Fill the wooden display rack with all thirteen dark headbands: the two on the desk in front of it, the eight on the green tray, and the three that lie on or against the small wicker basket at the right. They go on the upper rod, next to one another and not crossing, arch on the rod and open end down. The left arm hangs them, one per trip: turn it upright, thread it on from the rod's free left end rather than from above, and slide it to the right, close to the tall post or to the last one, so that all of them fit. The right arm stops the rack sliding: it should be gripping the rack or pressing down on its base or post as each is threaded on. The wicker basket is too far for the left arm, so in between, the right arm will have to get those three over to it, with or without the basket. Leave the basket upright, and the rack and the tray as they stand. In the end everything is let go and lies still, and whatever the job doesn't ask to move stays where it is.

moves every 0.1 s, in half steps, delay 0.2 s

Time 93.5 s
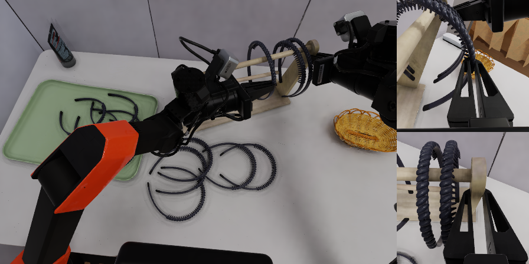C564 R565611354474550582595500531011 L546611334595497530527464411004

L537516511
L520514504
L510510501
L506500499
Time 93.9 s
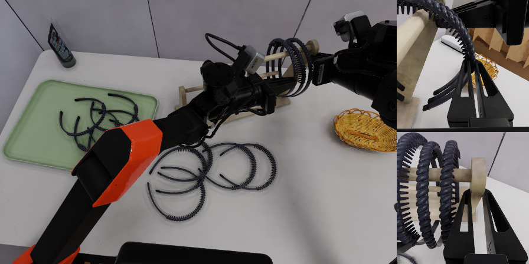C564 R565611354474550582595500531011 L555614337595498530527464411004

L504496498
L502496498
L502496498
L502496498
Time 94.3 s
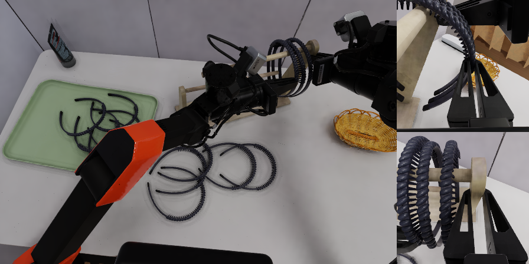C564 R565611354474550582595500531011 L555614337595498530527464411004

hold
hold
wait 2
L500500500500500500514
L500500500500500500514
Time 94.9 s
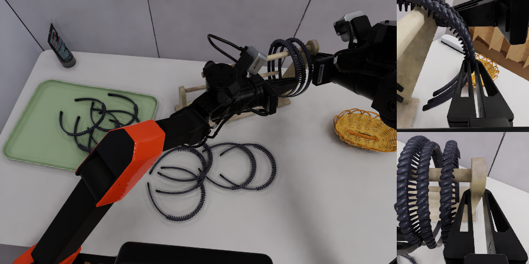C564 R565611354474550582595500531011 L555614337595497530527464411004

L500500500500500500511
hold
hold
hold
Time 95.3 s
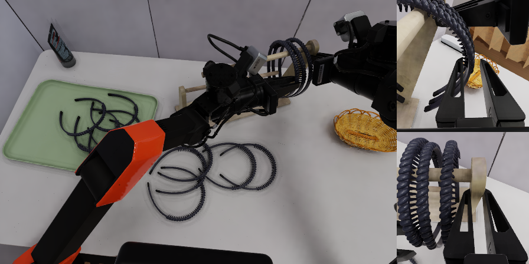C564 R565611354474550582595500531011 L555614337595497530527464411017

hold
L479500492
L459502486
L430502462490498517500
L412494444481496530500
L384492442476490542500
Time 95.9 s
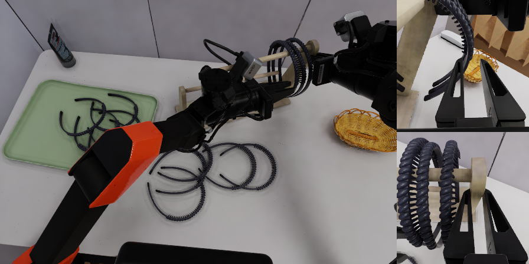C564 R565611354474550582595500531011 L550618333595504530529462412017

L367498454474486549500
L353514476473482551500
L351520494476480546500
L350528506476478542500
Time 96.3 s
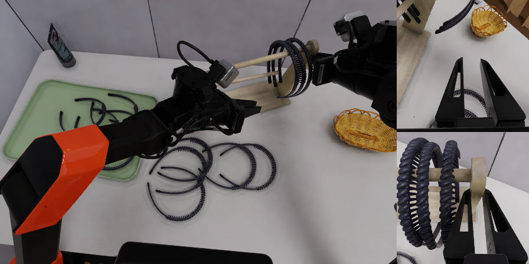C564 R565611354474550582595500531011 L527622325585541533549459423017

L352534512474476541500
L353530520473472537500
L356524524475468530500
L356522525474466526500
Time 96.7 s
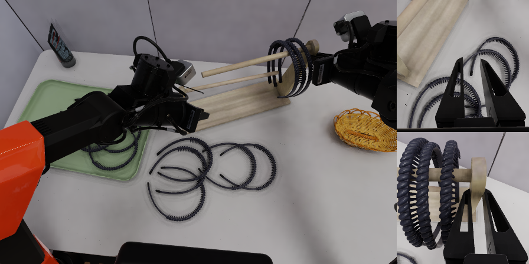C564 R565611354474550582595500531011 L498631326562571533572464441017

L354520524472464527500
L354520524470460523500
L355520522472456521500
L353524518470452519500
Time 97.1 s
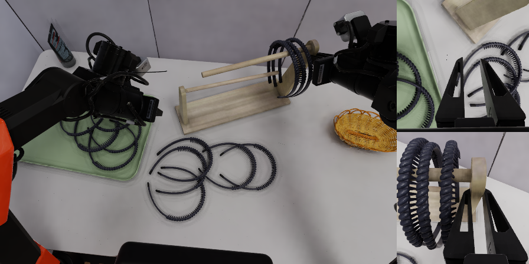C564 R565611354474550582595500531011 L470635331540586531590470468017

L353524514469450515500
L352524512471448513500
L352524506471446513500
L357526499473444511500
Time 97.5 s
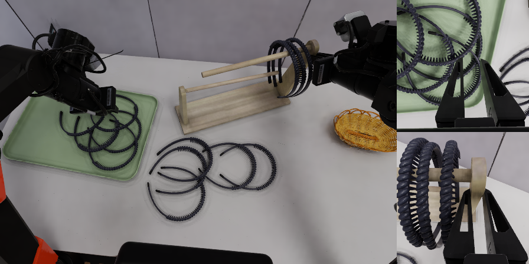C564 R565611354474550582595500531011 L441640334520595522597478506017

L361528497475442508500
L383528493478450506500
L405526493484460503500
L439524494490474503500
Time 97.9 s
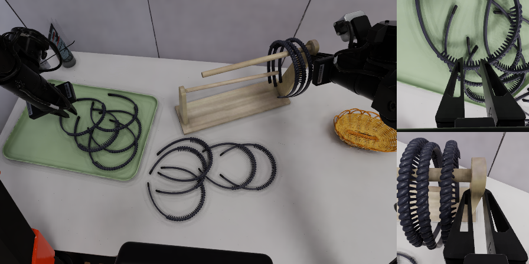C564 R565611354474550582595500531011 L414644333508599511588488545017

L461520496492482503500
L482512496496492500500
L492508499
L498504498
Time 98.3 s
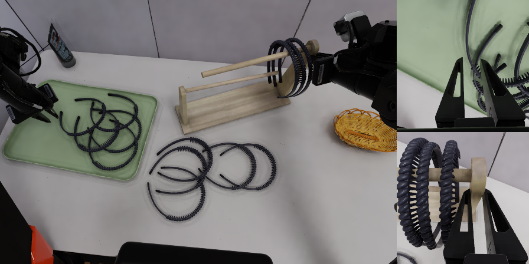C564 R565611354474550582595500531011 L406647332505600507582492557017

hold
hold
hold
hold
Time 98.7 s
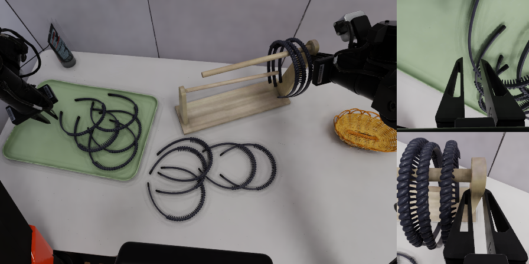C564 R565611354474550582595500531011 L405647332505600507581492558017

hold
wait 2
L502524502
L504546504498498504500
L506554499
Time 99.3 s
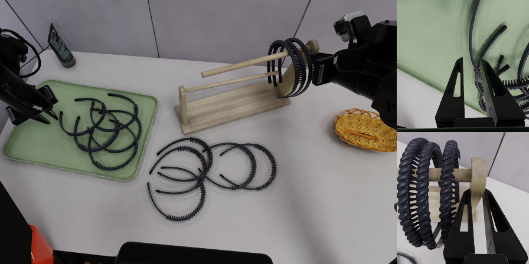C564 R565611354474550582595500531011 L405649333505600508581491557017

L506550499
L504536498
L502526498
L502512500
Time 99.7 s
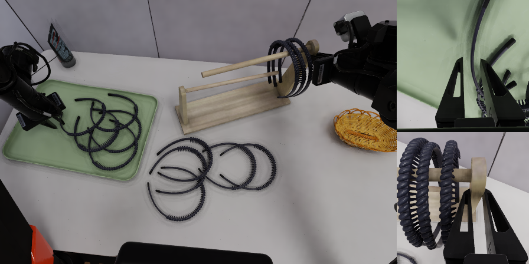C564 R565611354474550582595500531011 L405658333504600507581493558017

L502506500
L502502500500500500483
L502500500500500500483
L502500500500500500494
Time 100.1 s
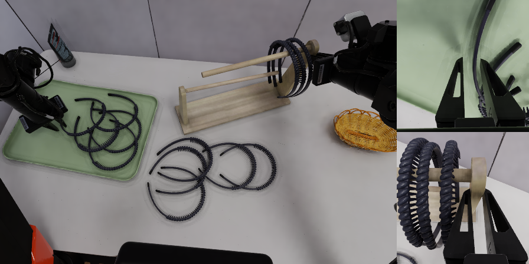C564 R565611354474550582595500531011 L405659333504600506581493558007

hold
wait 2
L502488500
L502476500
L500454502
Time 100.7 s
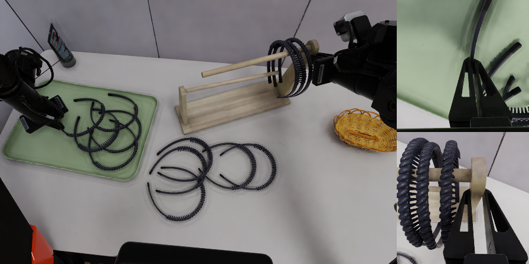C564 R565611354474550582595500531011 L406659332504600506581493558002

L498438504
L499428506
L498426504
L499454506
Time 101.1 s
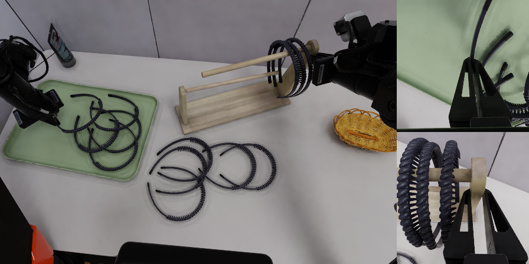C564 R565611354474550582595500531011 L406649332504600506581494558002

L499484506
hold
hold
hold
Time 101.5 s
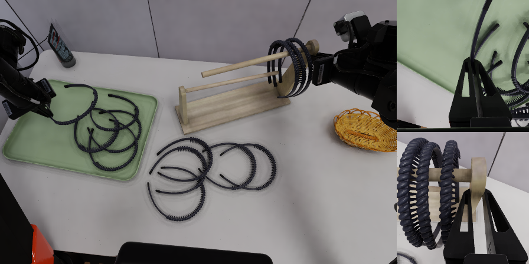C564 R565611354474550582595500531011 L406643333504600507581493558002

hold
hold
L513486509506494495499
L526472518511486493499
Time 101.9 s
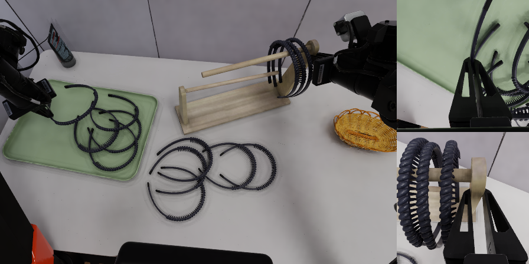C564 R565611354474550582595500531011 L406643333504600507581493558002

L557464535522476482499
L583464549531468471499
L607456550536464460499
L618454541534462453499
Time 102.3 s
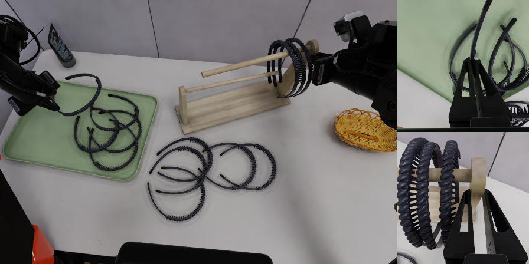C564 R565611354474550582595500531011 L415638340513597520567476571002

L627448524527466445499
L627444510522470440499
L628440490516476436499
L626436474512484433499
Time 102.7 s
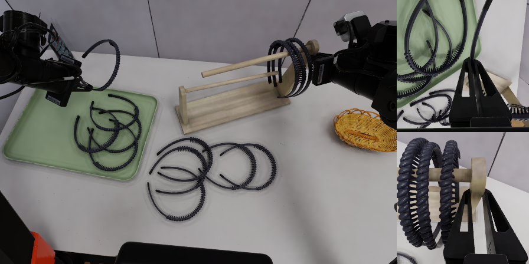C564 R565611354474550582595500531011 L440629347538581544528444578002

L622434452504492431499
L617434437497498430499
L605436422492504432499
L594440411488510437499
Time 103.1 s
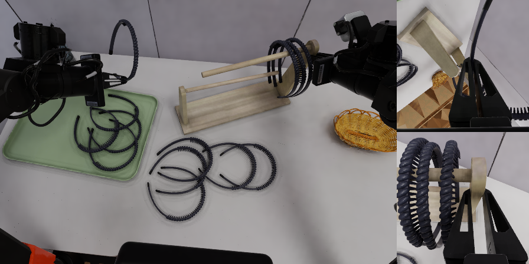C564 R565611354474550582595500531011 L465617341567554551489440579002

L580452410485514447499
L572462413486516455499
L572490455494510474499
L574518493499506492499
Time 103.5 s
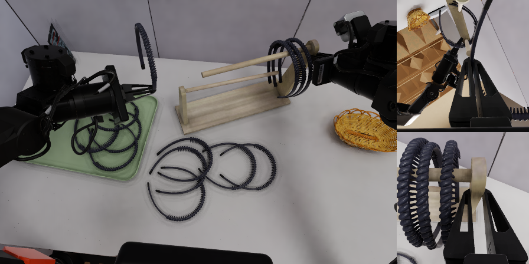C564 R565611354474550582595500531011 L482608325587529541473458587002

L574530517
L574532523
L566534520
L558544517
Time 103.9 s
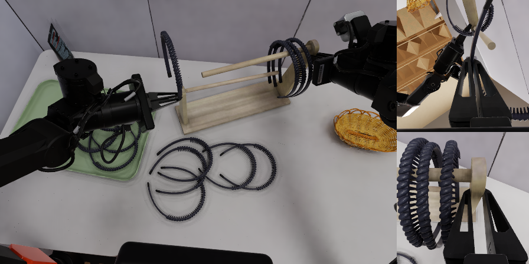C564 R565611354474550582595500531011 L495610325588526539474460588002

L553560511
L553564507
L558560503492500501499
L566552500488500499499
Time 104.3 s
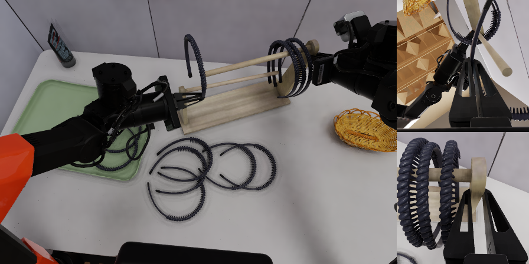C564 R565611354474550582595500531011 L506617328589525539473458587002

L587536502486502497499
L603520506486502495499
L616512517490502497499
L621514525494502499499
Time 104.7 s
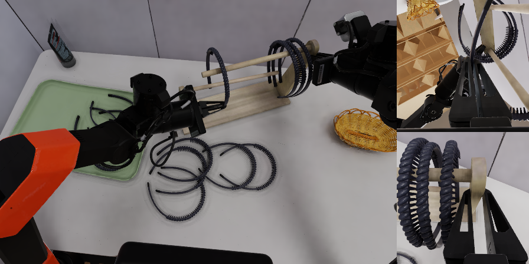C564 R565611354474550582595500531011 L521624329589526537472468590002

L617514531
L613516530496502500499
L589516524
L566518518
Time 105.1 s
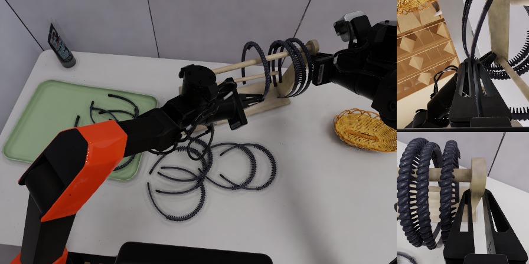C564 R565611354474550582595500531011 L543624334590526535472471592002

L537522513
L521516506
L508512503
L504504500
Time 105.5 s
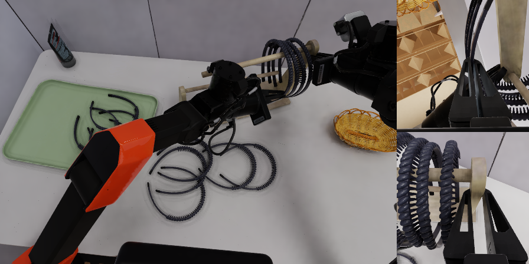C564 R565611354474550582595500531011 L552627336590527535473472592002

hold
hold
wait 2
L502498498500500500516
L500500500500500500516
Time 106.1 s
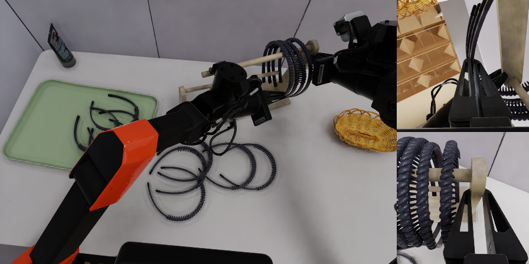C564 R565611354474550582595500531011 L552627336590527535473472592002

L500498500500500500511
hold
hold
hold
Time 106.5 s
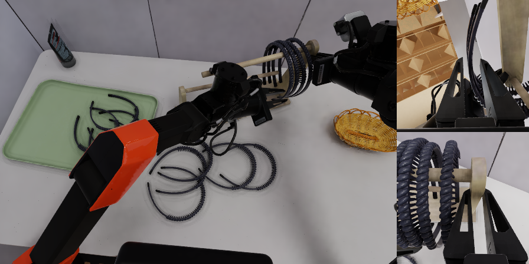C564 R565611354474550582595500531011 L552627336590527535473472592017

hold
L479494492
L460488484
L427496467502502520500
L404500457504506538500
L378506461507508554500
L364510468512512561500
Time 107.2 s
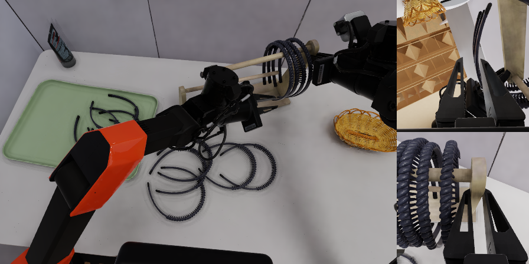C564 R565611354474550582595500531011 L541630330586540532480468593017

L354516483514514561500
L355516491514516561500
L352516502514518561500
L356510505511522557500
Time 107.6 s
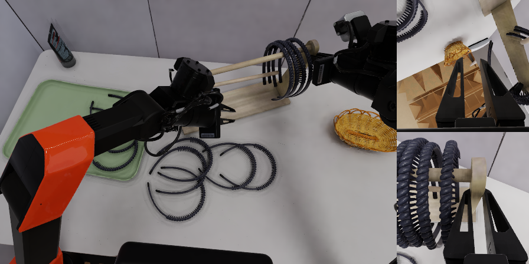C564 R565611354474550582595500531011 L514635326564571530508455589017

L356508511509524555500
L357506515507526554500
L357506519505530554500
L357508521501530554500
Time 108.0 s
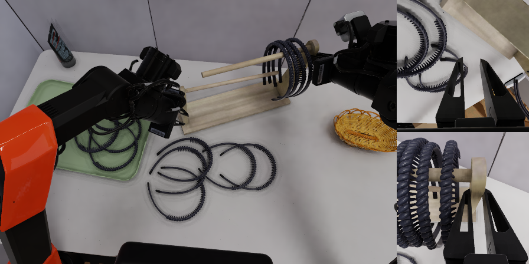C564 R565611354474550582595500531011 L485639327536590526544459580017

L357508521497532553500
L359512521491534553500
L362514523487534551500
L366518525485534550500
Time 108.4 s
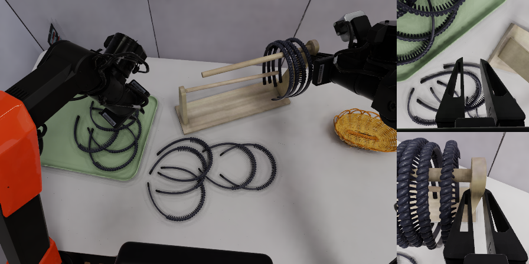C564 R565611354474550582595500531011 L456639331505598521574482564017

L390522522484528540500
L411522516483522532500
L443522511488514521500
L465522509493506513500
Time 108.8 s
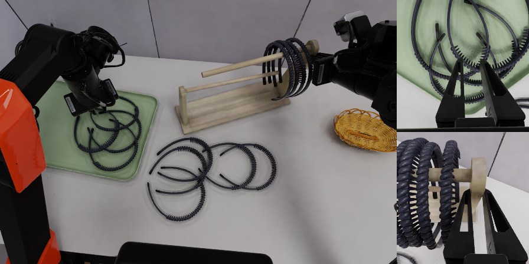C564 R565611354474550582595500531011 L434642335480597513588512546017

L484516505496504504500
L494508501
L496504500
hold
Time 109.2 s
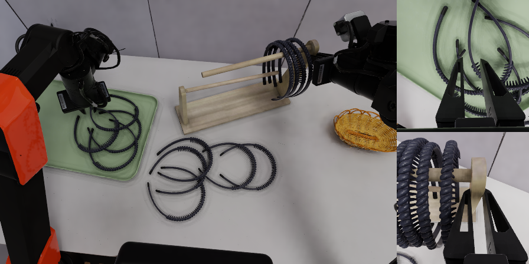C564 R565611354474550582595500531011 L429644336475596511589518543017

hold
hold
hold
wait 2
L496522502
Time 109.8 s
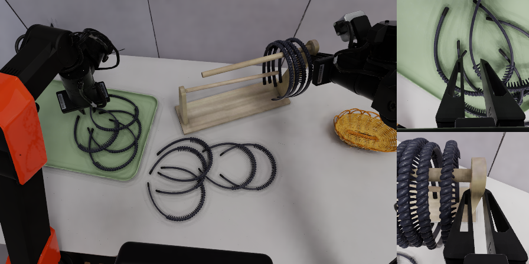C564 R565611354474550582595500531011 L429644336475596511589518542017

L490544505502500502500
L486552501
L486546499
L488528501
L492518501
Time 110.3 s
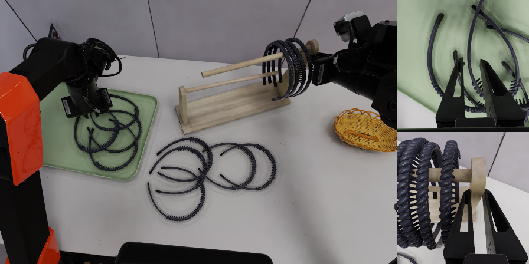C564 R565611354474550582595500531011 L427654338475596511589518542017

L498508500
hold
L500498500500500500484
L500498500500500500484
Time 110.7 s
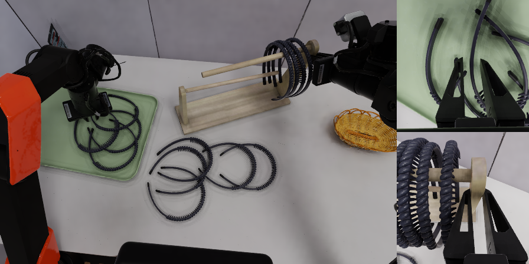C564 R565611354474550582595500531011 L426657338475596511589518542017

L500498500500500500494
hold
hold
hold
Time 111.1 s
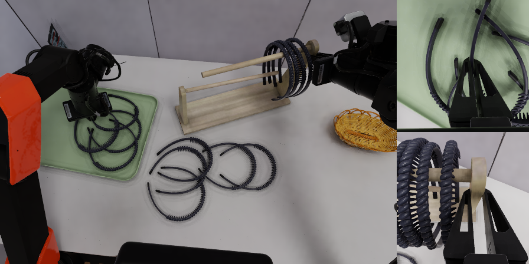C564 R565611354474550582595500531011 L426657338475596511589518542002

L500488500
L500476500
L500454502
L500440502
L500430504
L501428506
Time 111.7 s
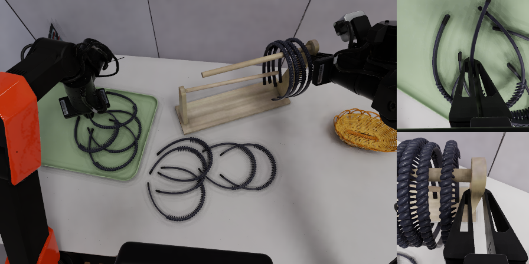C564 R565611354474550582595500531011 L426649337475596511589519542002

L501460506
L501490508
L500506502
L500504500
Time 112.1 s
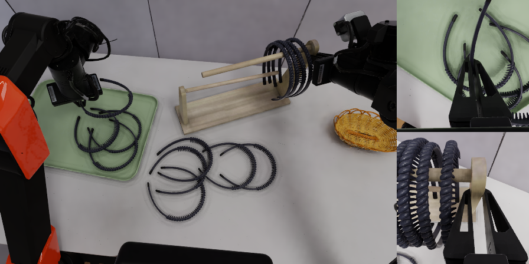C564 R565611354474550582595500531011 L426639338475596512589518542002

hold
hold
L513500515507496493499
L527498530513494489499
L553504553524488474499
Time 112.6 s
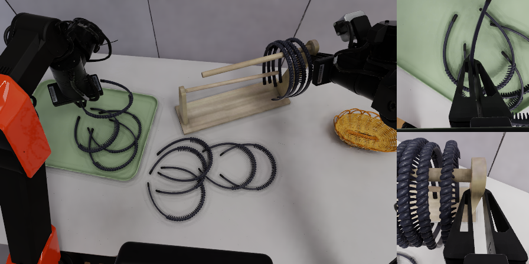C564 R565611354474550582595500531011 L427639338475596512588517543002

L575514569531480463499
L594512566534476453499
L603506553531474445499
L603484527524474439499
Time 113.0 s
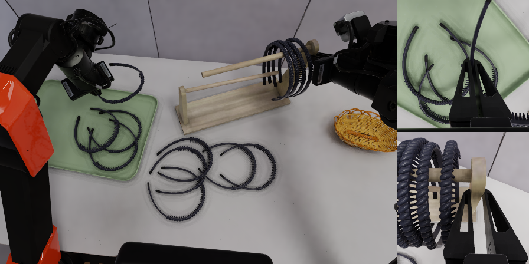C564 R565611354474550582595500531011 L440641351496596529581486557002

L601468507518474436499
L594452473508472433499
L590442449499472430499
L577426423489472429499
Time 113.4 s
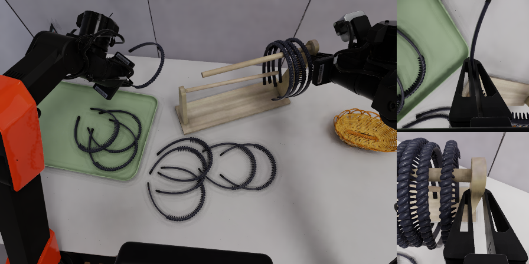C564 R565611354474550582595500531011 L460638354530585543551448569002

L568416405483474429499
L554408393478476432499
L546406387474478434499
L541402402478480436499
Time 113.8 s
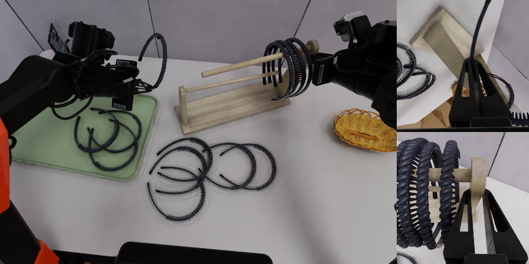C564 R565611354474550582595500531011 L475625338559569542505445584002

L540402414482484437499
L554436453494492454499
L567472486504500474499
L573506509501502488499
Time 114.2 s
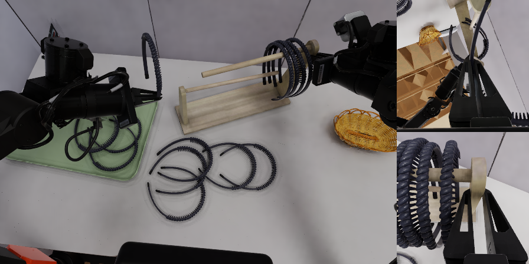C564 R565611354474550582595500531011 L484607324578546542474462589002

L574528517
L572536519
L570534518
L557548513
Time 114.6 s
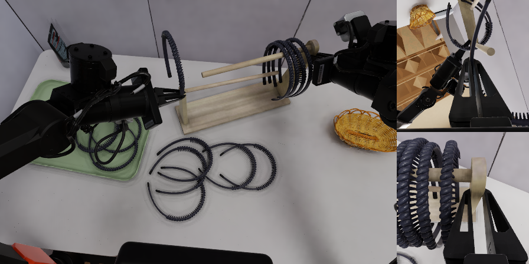C564 R565611354474550582595500531011 L497610326581542542473463589002

L549560509500502500499
L553562503496502498499
L560562496490502497499
L578546497486504495499
